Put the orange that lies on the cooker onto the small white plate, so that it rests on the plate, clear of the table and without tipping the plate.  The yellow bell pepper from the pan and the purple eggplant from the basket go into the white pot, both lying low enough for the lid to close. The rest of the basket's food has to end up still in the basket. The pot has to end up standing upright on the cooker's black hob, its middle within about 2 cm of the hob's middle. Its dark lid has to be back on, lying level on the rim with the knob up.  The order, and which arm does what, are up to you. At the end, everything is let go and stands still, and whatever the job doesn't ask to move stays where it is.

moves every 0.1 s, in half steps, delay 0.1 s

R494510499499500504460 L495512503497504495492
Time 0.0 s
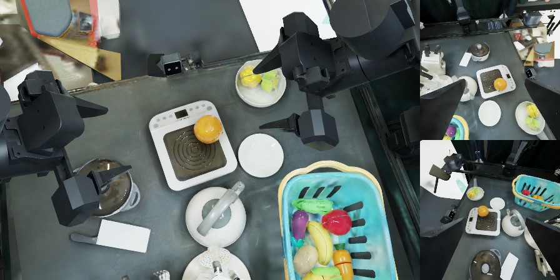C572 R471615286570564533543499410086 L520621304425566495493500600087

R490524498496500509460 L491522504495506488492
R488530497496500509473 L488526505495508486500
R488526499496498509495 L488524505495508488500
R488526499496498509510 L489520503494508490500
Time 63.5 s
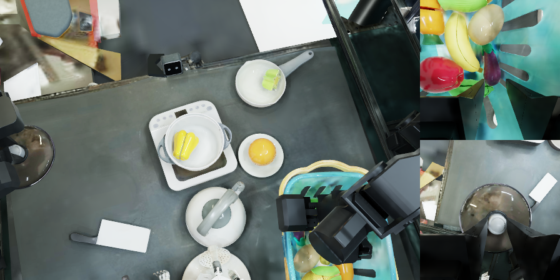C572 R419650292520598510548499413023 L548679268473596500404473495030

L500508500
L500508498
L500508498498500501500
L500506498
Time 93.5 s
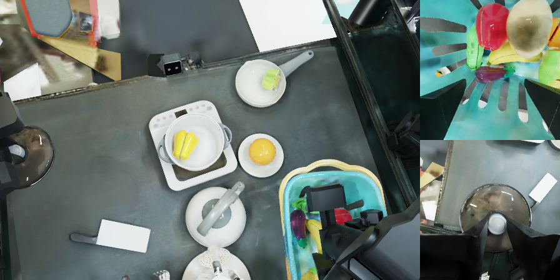C572 R419650292520598510548499413023 L551678261482595525515528405085

L495506505505498505500
L497504503
hold
hold
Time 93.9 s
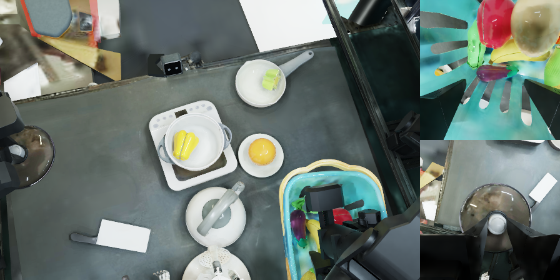C572 R419650292520598510548499413023 L550679262479594527514531406085

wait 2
L500502500
L500506500503498497500
L500510500503496495500
L500510500503496495500
L500506498
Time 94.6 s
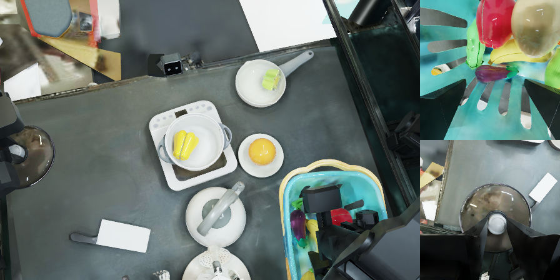C572 R419650292520598510548499413023 L550680261480594528517532407085

L500506498500498498500
L500508498
L500510500501498496500
L500510500
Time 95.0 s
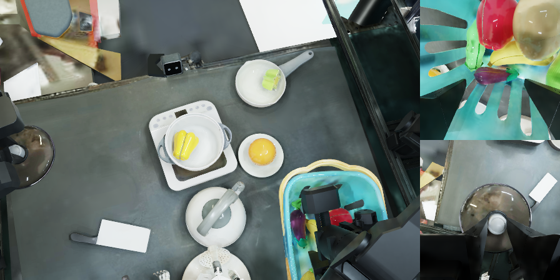C572 R419650292520598510548499413023 L550682262481594529518532407085

L500508500501498496500
L500508500
L500508500
L498508500
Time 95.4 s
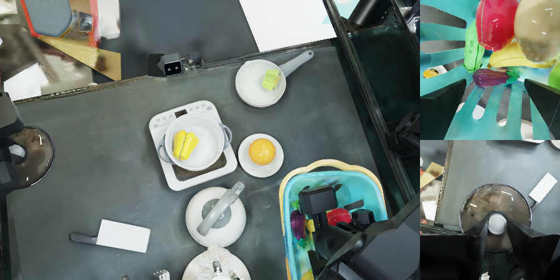C572 R419650292520598510548499413023 L550683262483594529520532407085

L498508500
L500508502
L500508502
L500508502
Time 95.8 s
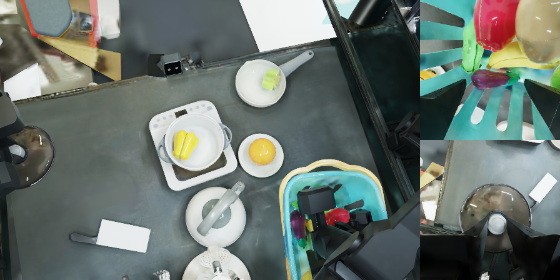C572 R419650292520598510548499413023 L550685262483594529520532407085

L500510502
L500508502
L500508502
L498508501
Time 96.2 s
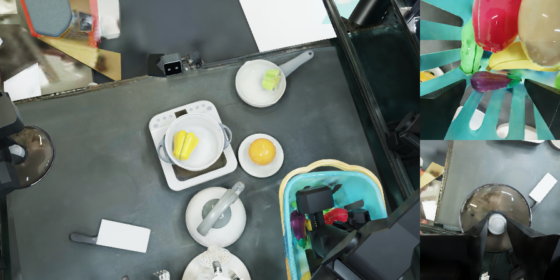C572 R419650292520598510548499413023 L550686262483594529520532407085

L498508501
L498506501
L500506500
L500504502
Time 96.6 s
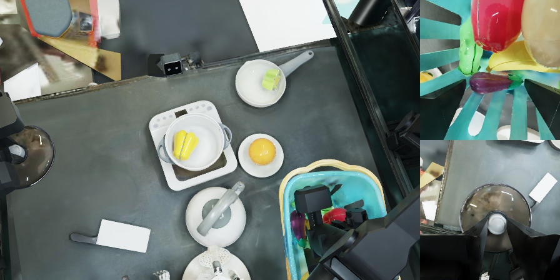C572 R419650292520598510548499413023 L549688263483594529520532407085

hold
hold
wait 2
L500500498500498500495
L502502500500498498495
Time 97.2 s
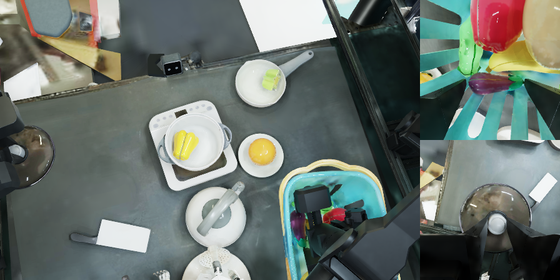C572 R419650292520598510548499413023 L549688263483594529520532407083

L500500500500500500492
L500500500500500500492
L500500498500500500492
L500502500500500500492
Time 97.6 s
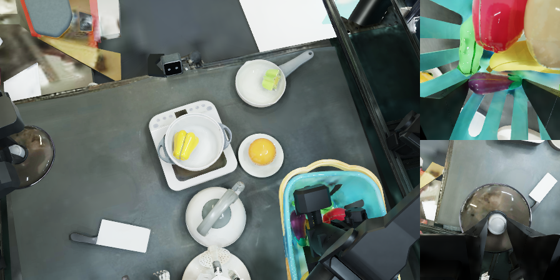C572 R419650292520598510548499413023 L549688263483594529521532408075

L500500500500500500495
L502502500500500498492
L500502498500498500495
L500500500500500500495
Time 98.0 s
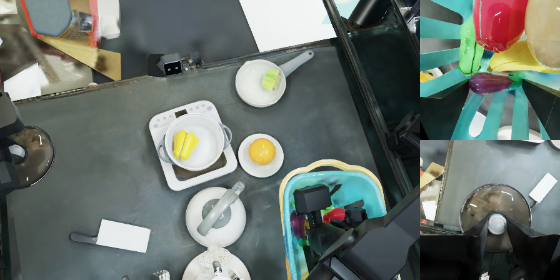C572 R419650292520598510548499413023 L549688263483594529521533408073

L502502500500500500506
hold
hold
hold
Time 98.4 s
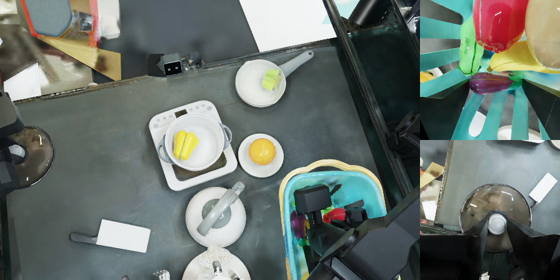C572 R419650292520598510548499413023 L549688263482594529521533408073

hold
L502488500
L502474500
L505446503497504497500
L509426506492508498500
L511412507488510499500
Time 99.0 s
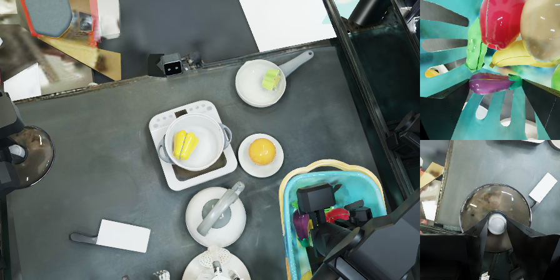C572 R419650292520598510548499413023 L549683263483594528520532407073

L513408507486512499500
L512404517484514498500
L514406526484514496500
L509442529490510498500
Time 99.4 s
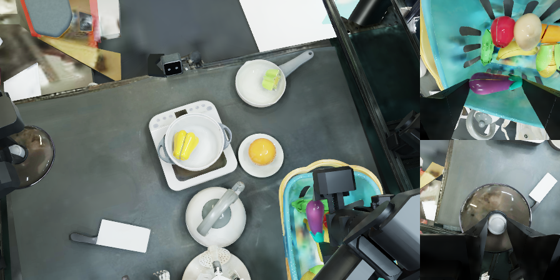C572 R419650292520598510548499413023 L552663265487597520511521403073

L503474528494506499500
L501492527
L501492529498504500500
L503490530498504500500
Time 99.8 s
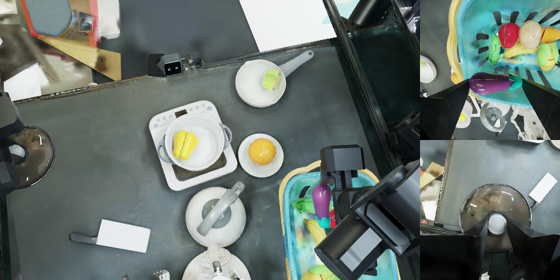C572 R419650292520598510548499413023 L552657271489598517506517402073

L503490530496504499500
L503492530
L503494521
L502496523498502500500
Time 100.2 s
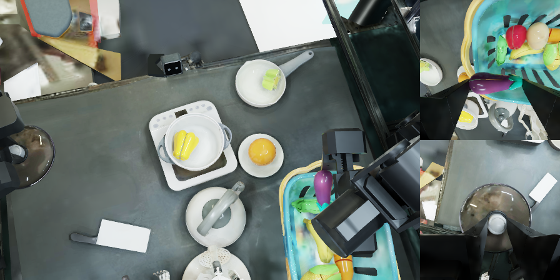C572 R419650292520598510548499413023 L553655276490598515504516401073

L502498525498504500500
L502500532498506500500
L501498529498506500500
L501498529498506500500
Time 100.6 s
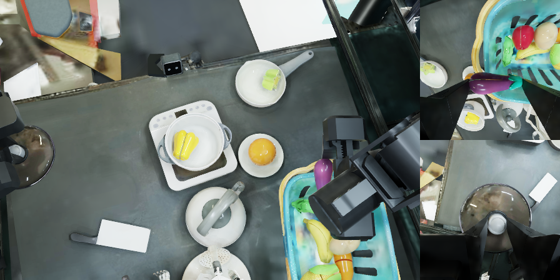C572 R419650292520598510548499413023 L553654281490598514501515401073

L501498529498504500500
L502498532498504500500
L503500530498504500500
L501500527498506500500
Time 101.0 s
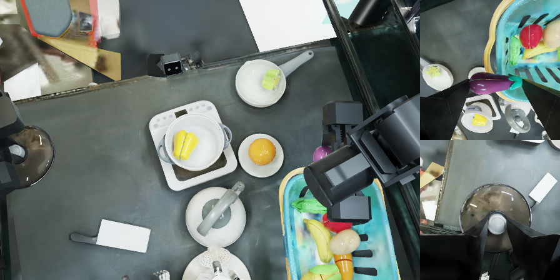C572 R419650292520598510548499413023 L553654287491599513497513401073

L501500527498506500500
L501500529498506501500
L500502531498508501500
L500502531498508500500
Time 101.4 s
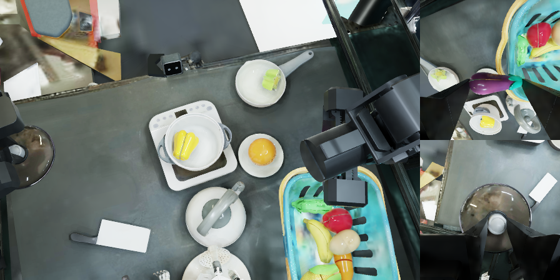C572 R419650292520598510548499413023 L553654293492599512493512401073

L501500529498508500500
L503500530498506501500
L503502530498506500500
L501506527498506500500
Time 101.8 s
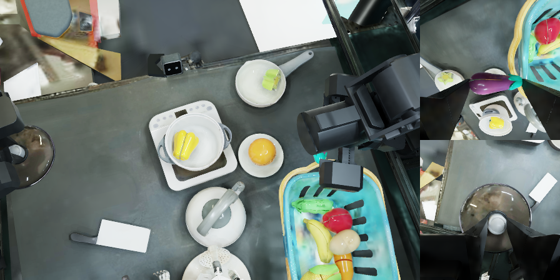C572 R419650292520598510548499413023 L554654298492599511488510401073

L499510527500508502500
L501512527500508502500
L501512527498508500500
L501512527498506500500
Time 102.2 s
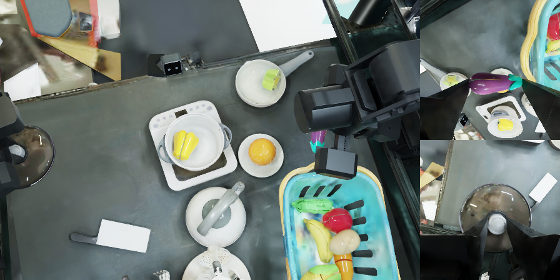C572 R419650292520598510548499413023 L554656304492599511482509402073

L501512527498506501500
L501512527500508502492
L502512525500508500492
L502516523500506500492
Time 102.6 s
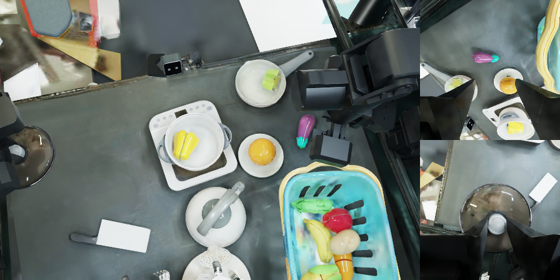C572 R419650292520598510548499413023 L554659310493599510477508403055

L500500500500500500492
L500500500500500500492
L500500500500500500492
L503504505500502498492
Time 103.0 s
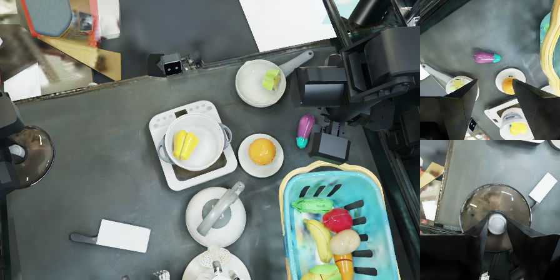C572 R419650292520598510548499413023 L554660311493599510475508403045

L500500500500498500492
L500498500500500502492
L500498500500500502492
L500500500500500500492
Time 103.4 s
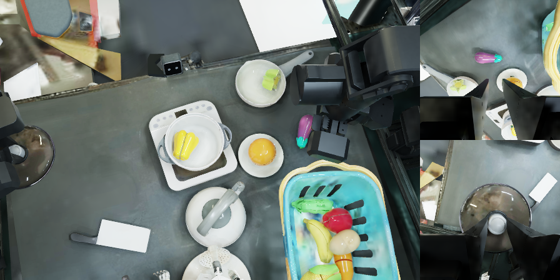C572 R419650292520598510548499413023 L554660311493599510475508403019

L500500500500500500492
L500500500500500500492
L500500500500500500495
L500500500500500500492
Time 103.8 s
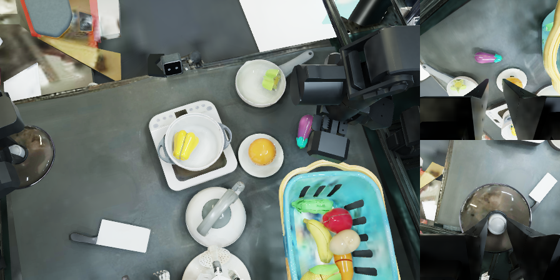C572 R419650292520598510548499413023 L554660311492599510475508403019

L500500500500500500496
hold
hold
hold
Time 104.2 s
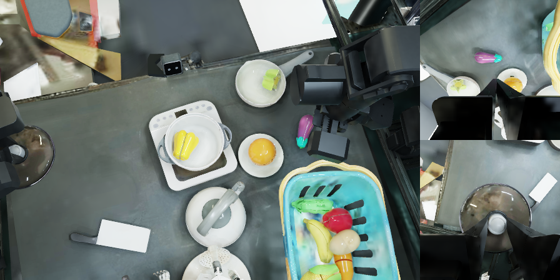C572 R419650292520598510548499413023 L554660311492599510475508403000

hold
L501506502496514499540
L502512507492526500540
L503516511490536499540
L502516509490538499519
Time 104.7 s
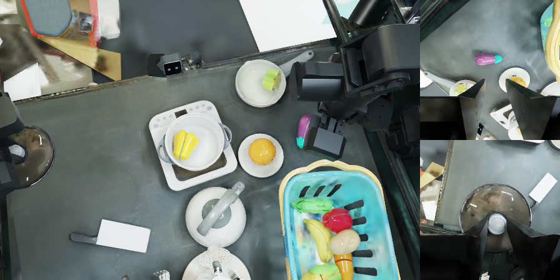C572 R419650292520598510548499413023 L554661312494599508464505407039

L502516509492538500500
L502518509490538499500
L502518509490538499500
L502516509490538499500
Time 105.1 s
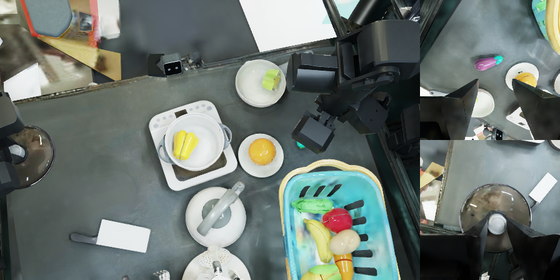C572 R419650292520598510548499413023 L555665314495600503441500420048

L502516509490540498500
L502518509490540498500
L502518509490538498500
L504516509490538498500
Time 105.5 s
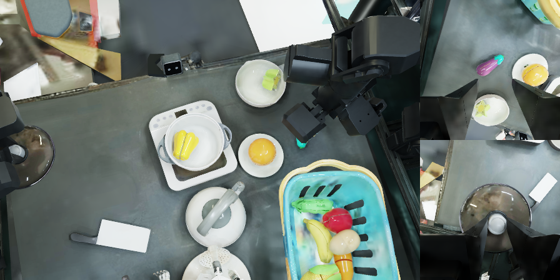C572 R419650292520598510548499413023 L555667316497600499423497436048

L504516509490538498500
L502516509490540498500
L502516509490540498500
L502516509490538498500
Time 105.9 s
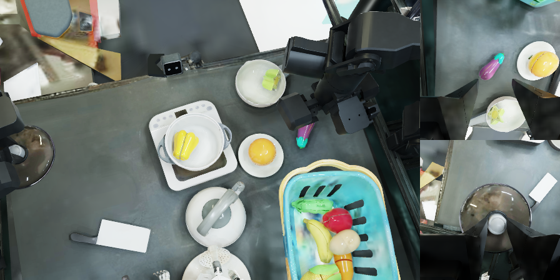C572 R419650292520598510548499413023 L556671318497600493407495463048

L501510504494522499500
L501510504496520499500
L501510504494524499500
L501510504494524499500
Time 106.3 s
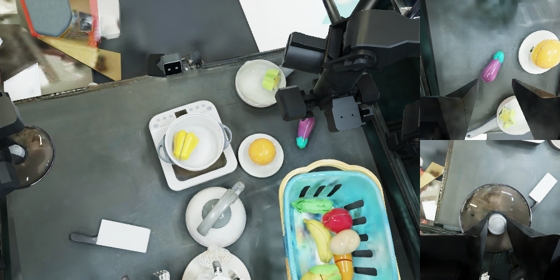C572 R419650292520598510548499413023 L556673319497599490402495481048

L500510506494522499500
L501510504494520499500
L501510504494522499500
L501508504496518499500
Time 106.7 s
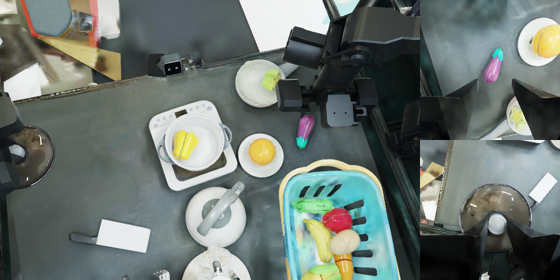C572 R419650292520598510548499413023 L556675320496599487400496497048

L501508504497516497500
L501508504495518497500
L501508504494518499500
L501508504494518499500
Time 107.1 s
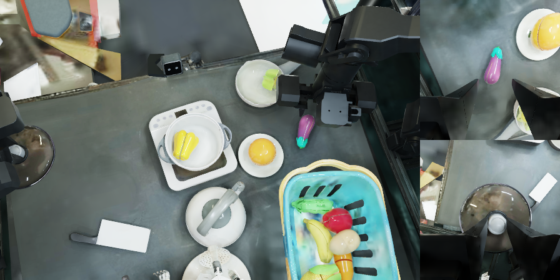C572 R419650292520598510548499413023 L557676321496599484400498510048

L500504502498512500500
L500504502498512500500
L501508502497516497500
L501508504495520497500
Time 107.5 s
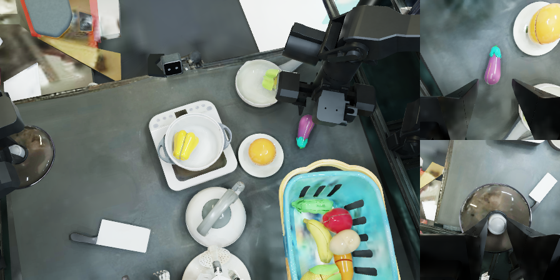C572 R419650292520598510548499413023 L557677321496598483402499518048

L501508504495520497500
L501506504496512499500
hold
hold
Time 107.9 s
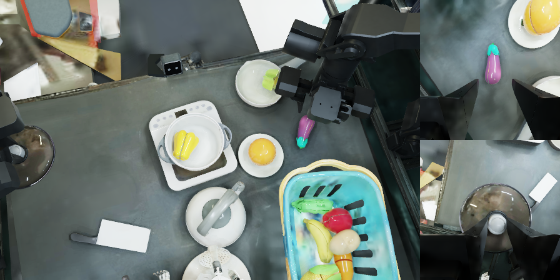C572 R419650292520598510548499413023 L557679322495598481405501531048

hold
hold
L499510498
L499520496
L499524496
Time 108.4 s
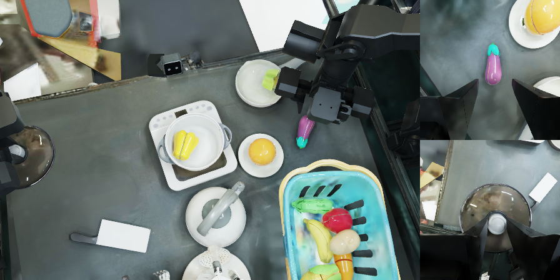C572 R419650292520598510548499413023 L557680322495598481405501530048

L497522495
L499516498
L499514498
L499514498
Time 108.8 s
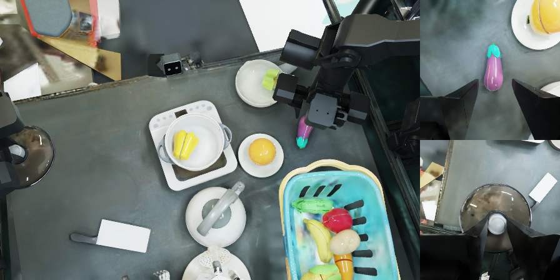C572 R419650292520598510548499413023 L557684321495598481405501530048

L499516498
L499512498
L498512500
L498510500
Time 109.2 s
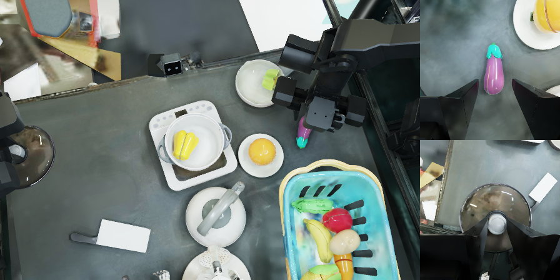C572 R419650292520598510548499413023 L557686321495598481405501530048

L499510498
L500510498
L500510498
L498508500
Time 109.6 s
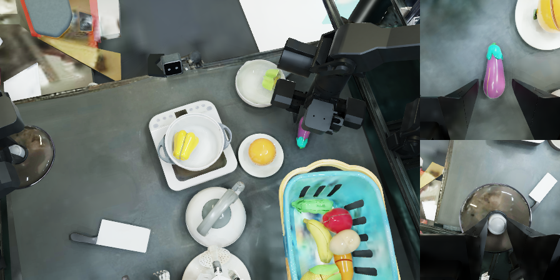C572 R419650292520598510548499413023 L557689320495598481405501530048

L499506498
L499508498
L499510498
L498508500
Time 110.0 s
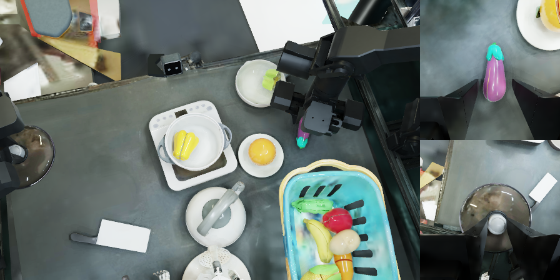C572 R419650292520598510548499413023 L556690320495598481405501530048

L500508500
L498510500
L500506500
L500502498500500500495
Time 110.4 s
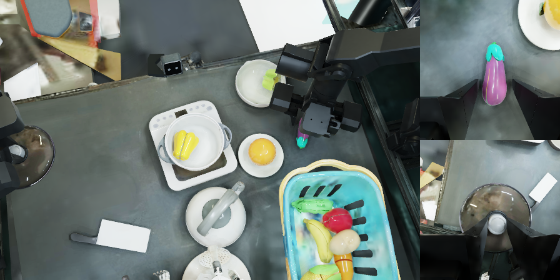C572 R419650292520598510548499413023 L556692320495598481405501530048

L500500500500500500495
L500500500500500500492
L498500500500500502492
L500500500500500500492
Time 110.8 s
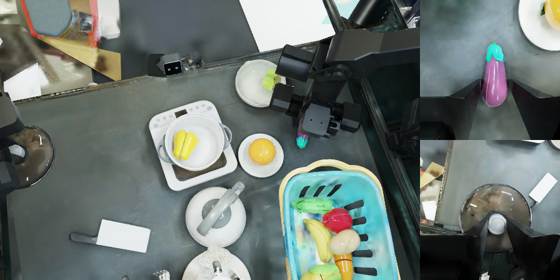C572 R419650292520598510548499413023 L556692320495598481405501530042

L500500500500500500492
L500500500500500500492
L498500501500500502492
L500500500500500500492
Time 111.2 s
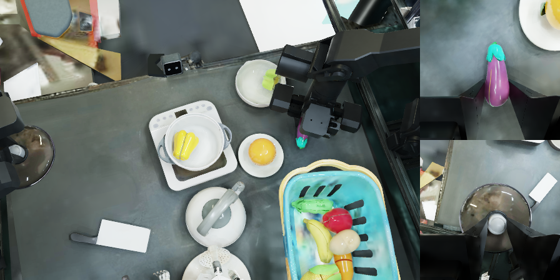C572 R419650292520598510548499413023 L556692320495598481405501530029

L500500500502500500495
L500500498500500500495
L500500500500500500506
hold
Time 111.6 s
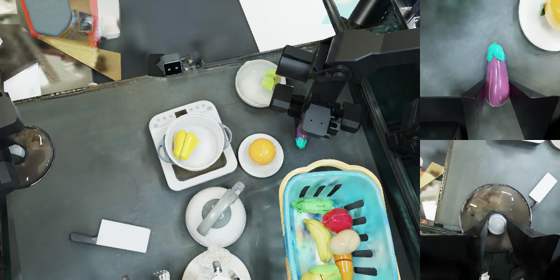C572 R419650292520598510548499413023 L556692320495598481405501530027

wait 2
L500478500
L499454498
L479436493499504498500
L460430486499506496500
L458452487500506498500
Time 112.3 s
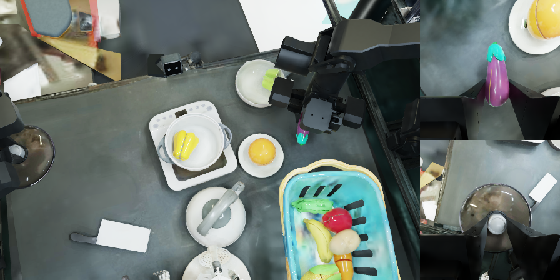C572 R419650292520598510548499413023 L553683319496598481405502531027

L469478490499506498500
L475490494499506498500
L473488493500506498500
L473490491500506498500
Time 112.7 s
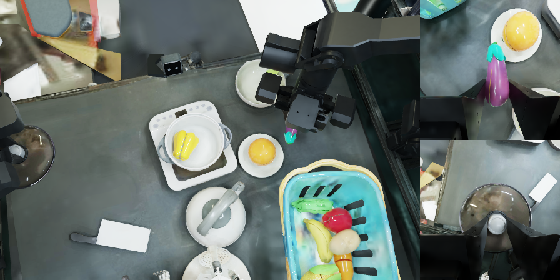C572 R419650292520598510548499413023 L547678317496598481406503535027

L473490491499506498500
L475490492499506498500
L477492492
L477492492500506498500
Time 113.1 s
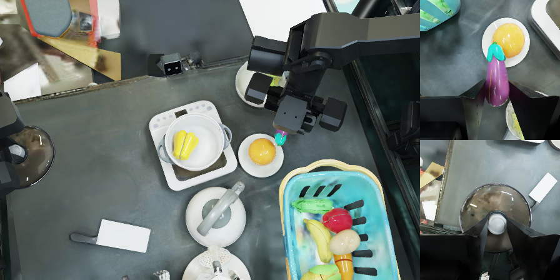C572 R419650292520598510548499413023 L541676316497598481408505539027

L475490492499506496500
L473490493499508498500
L473490493500508498500
L473490491500508498500
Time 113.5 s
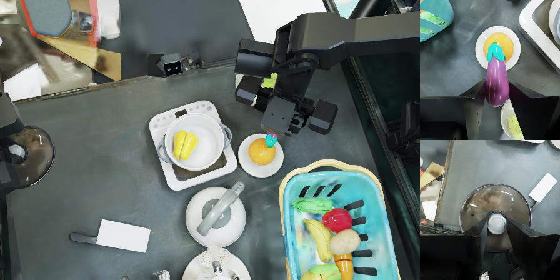C572 R419650292520598510548499413023 L536674314498598481410507542027

L473490491500508498500
L473490491499506498500
L477492494500506498500
L479492493500506498500
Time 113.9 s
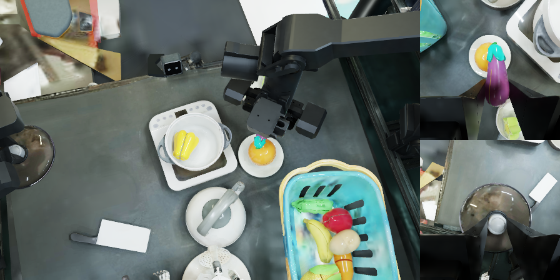C572 R419650292520598510548499413023 L531672313499598481412508547027

L475490492499508498500
L473490491499508498500
L473490491500508498500
L473490491500508498500
